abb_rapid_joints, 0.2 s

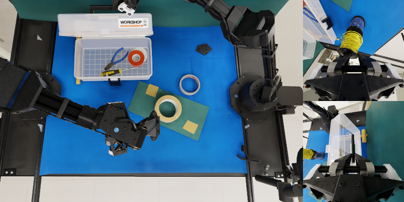R joints -32 40 -51 29 69 -34, 266 117 241, -10 66 -74, 99 2 -12, 10. L joints -21 24 -17 -1 116 -29, -132 133 184, 20 52 -83, -96 -5 -27, 26. Camera -175 10 793, 20 -4 -98, 0 -100 4
T_ROB_R: MoveAbsJ [-32.3,39.6,-50.7,28.6,69.4,-33.6], vmax, fine, tool0;
T_ROB_R: g_MoveTo 9.9;
T_ROB_L: MoveAbsJ [-21.2,24.5,-16.9,-0.6,116.5,-28.7], vmax, fine, tool0;
T_ROB_L: g_MoveTo 25.5;

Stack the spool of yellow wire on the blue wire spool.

T_ROB_R: MoveAbsJ [-29.8,34.6,-42.0,25.3,63.1,-35.2], vmax, fine, tool0;
T_ROB_R: g_MoveTo 0.0;
T_ROB_L: MoveAbsJ [-21.1,24.9,-14.8,-0.2,114.1,-28.6], vmax, fine, tool0;
T_ROB_L: g_MoveTo 0.0;
